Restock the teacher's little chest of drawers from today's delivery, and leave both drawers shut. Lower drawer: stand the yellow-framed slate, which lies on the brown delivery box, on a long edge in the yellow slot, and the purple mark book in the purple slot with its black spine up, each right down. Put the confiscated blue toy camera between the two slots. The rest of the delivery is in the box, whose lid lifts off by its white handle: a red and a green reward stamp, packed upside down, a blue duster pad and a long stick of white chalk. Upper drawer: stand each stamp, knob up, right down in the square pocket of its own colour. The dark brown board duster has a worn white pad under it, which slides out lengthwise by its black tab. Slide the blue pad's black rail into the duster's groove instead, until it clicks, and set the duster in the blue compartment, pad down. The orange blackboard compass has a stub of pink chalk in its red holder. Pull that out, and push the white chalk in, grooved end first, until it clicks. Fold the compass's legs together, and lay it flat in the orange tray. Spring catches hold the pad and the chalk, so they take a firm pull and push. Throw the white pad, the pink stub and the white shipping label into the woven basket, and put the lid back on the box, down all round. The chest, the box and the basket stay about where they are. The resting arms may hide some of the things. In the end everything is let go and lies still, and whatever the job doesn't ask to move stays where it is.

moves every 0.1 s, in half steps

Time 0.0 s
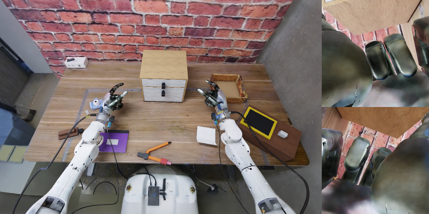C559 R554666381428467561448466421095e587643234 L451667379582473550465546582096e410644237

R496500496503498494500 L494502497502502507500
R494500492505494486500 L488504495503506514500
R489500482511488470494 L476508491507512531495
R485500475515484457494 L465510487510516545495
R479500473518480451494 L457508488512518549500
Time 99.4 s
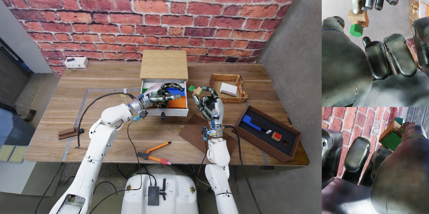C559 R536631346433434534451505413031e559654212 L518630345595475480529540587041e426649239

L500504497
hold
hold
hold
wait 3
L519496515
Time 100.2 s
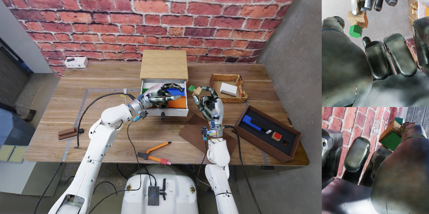C559 R536631346433434534451505413031e559654212 L518630345595476480528540587041e426648240

L534492525500500497500
L537488528
L532490521
L526492516
L523492510
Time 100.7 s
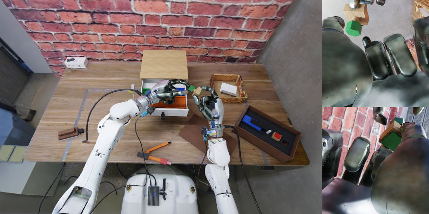C559 R536631346433434534451505413031e559654212 L525628350595474480529540587041e431647245

L517494511500500497500
L510498507
L509498502
L513496501
L517494499
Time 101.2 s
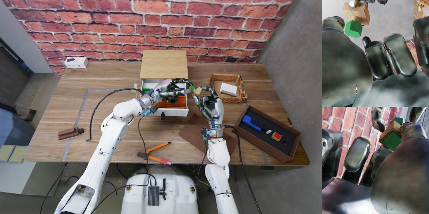C559 R536631346433434534451505413031e559654212 L528628350594473480529540587041e433647246

L517494496
L510494498
L506496500500500500460
L501498501500500500460
L501498501500500500484
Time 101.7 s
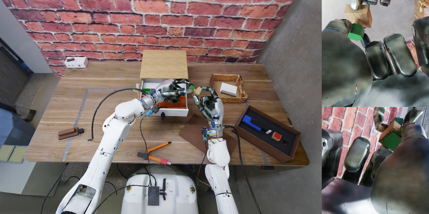C559 R536631346433434534451505413031e559654212 L530627350594473480529540587020e434647246

L501498501500500500484
L501498501500500500484
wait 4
R500502500500500500524
R500502500500500500524
R499502499500500500519
hold
hold
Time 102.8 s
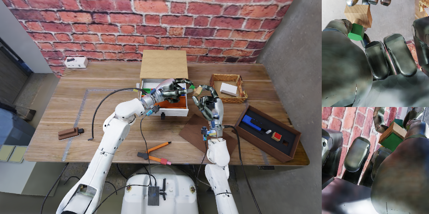C559 R536631346433434534451505413049e560654212 L530627350594473480529539587020e434647246

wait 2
R513512495
R524522489
R551544479497502492500 L492506503507498504490
R572558471494502486500 L485510505513496507490
R601562470483504468500 L466518510525490514490
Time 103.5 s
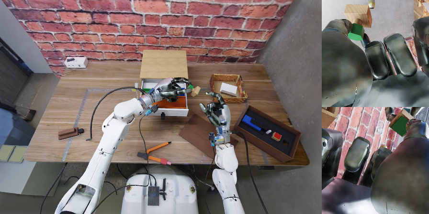C559 R547640341429440536451505413049e567652209 L528628351596478481526534591020e432647246

R612558472475506453500 L454524515535484521490
R623548469474508446500 L446526518541480527490
R622544468474508446500 L444526517541480529490
R620544466471506446500 L447524516540480534490
R619544468469506448500 L448524515537478537490
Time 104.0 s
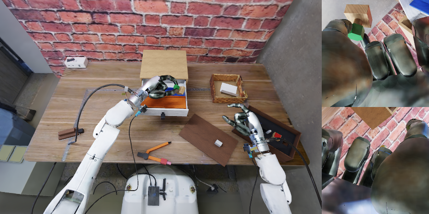C559 R575654334414488550449507414049e590642193 L514634357599510497502503600020e423647241

R619542468468506449500 L451518515531478537490
R619542468468506449500 L452518513527478538490
R620540466468506449500 L453516516523474543490
R620540466467508451500 L453514516519472544490
R617538467464508451500 L455508513513472542490
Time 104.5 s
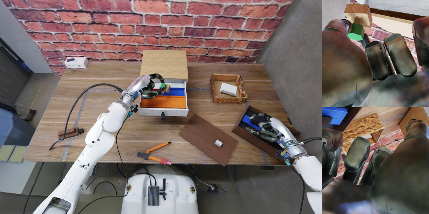C559 R605666326424541550447504415049e607626185 L500639364586544526482478596020e415645238

R617536467464508451500 L455508513508470542490
R616534468465508452500 L454506515502468542490
R616536468464508453500 L457502515498468541490
R610536468465508455500 L460496517492468536490
R609534470467510456500 L461498519487466532490
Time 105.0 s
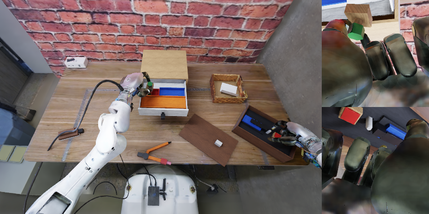C559 R634676318453582534442501419049e617612186 L484643369551572547462470588020e414643244

R591530472471508463500 L475510515491476522490
R573522477476506470500 L493524510493486513490
R547518484482504481500 L497536503495494506490
R529512489490502488500 L503526500
R514506494494502495500 L501514499
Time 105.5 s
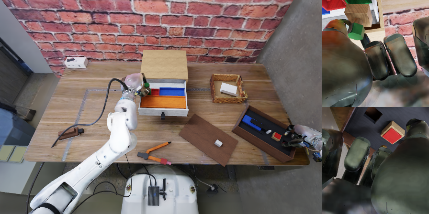C559 R649681313472594522439500421049e621606191 L481648371540578548456470585020e417641251

R503504497 L500508500
hold
hold
hold
hold
L499510499
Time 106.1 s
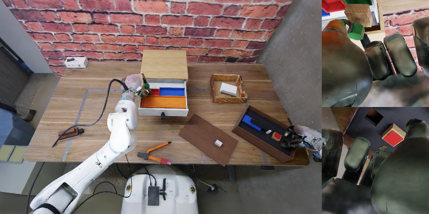C559 R649681313473594521438500422049e621605191 L481648371540578548456470585020e417641250

L500518497
L498526496
L500526497
L501516496
L504506493
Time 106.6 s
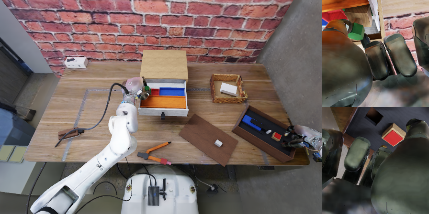C559 R649681313473594521438500422049e621605191 L481653370540578548456470585020e418642248

L507500493
L509500490
L504504496488500489490e510504498
L501508501478502480490e512502505
L493506507475500477490
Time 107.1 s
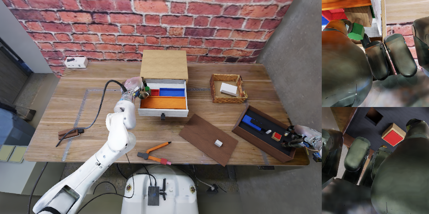C559 R649681313473594521438500422049e621605191 L481653370547578541454482587020e419643248

L493508507473500476490
L493508507479500481490
L495508509487500488490
L496508507493500493490
L497502506
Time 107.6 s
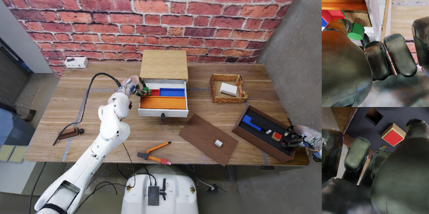C559 R649681313473594521438500422049e621605192 L480656372556577530453500588020e420642251

L497498503
hold
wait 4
R509518522 L499498501500500500506
R517538543
R516530533
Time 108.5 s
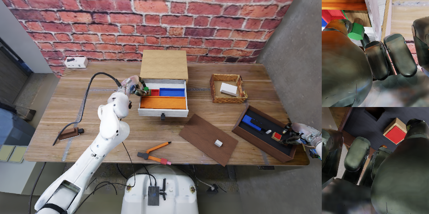C559 R650685318473594521438500421049e622606197 L480656372557577530453501588020e420642251

R508530521 L500498500500500500514
R504534522 L500498500500500500508
R499534516 L500500500500500500512
R496528507 L501502499500500500511
R497516503 L501484499500500500505
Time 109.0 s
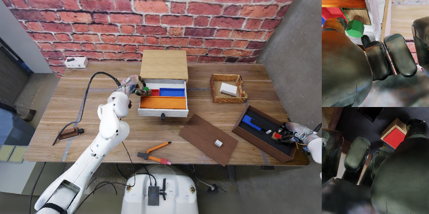C559 R651692322473594521438499422049e622607202 L480655372556577530453500588033e420641252

R499508501 L501470499
L503462500
R501504501 L503470500
L503476500
L503482500
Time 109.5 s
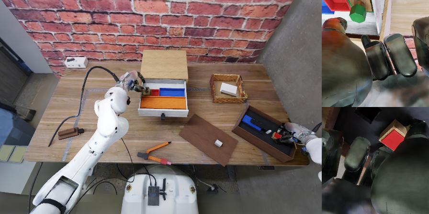C559 R650693322472594521438499421049e622608203 L480648372556577530453500588033e419639255

R501502501 L504484498
L503486497e509502502
L503486497e510504501
R500502500e496510499 L506486497
R499502501501500499460e496510499 L504492498
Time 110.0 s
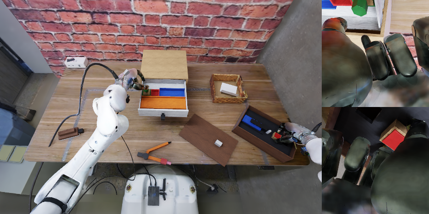C559 R651693322473594521438500421040e621608203 L480645372556577530453500588033e420639256

R497502500500502500460 L503494500
R499500501500500500472
R500500500500500500472
R500500500500500500472
hold
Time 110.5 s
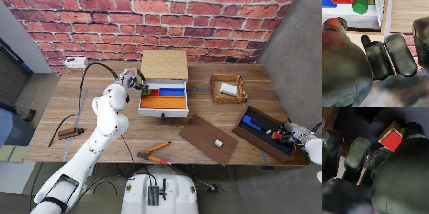C559 R650693322473594521438500422031e621609203 L480644372556577530453500588033e420639256

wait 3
R504498501497500500490
R507498501
R507496504488500508490
R503498503477500517490
R506494508474500520490
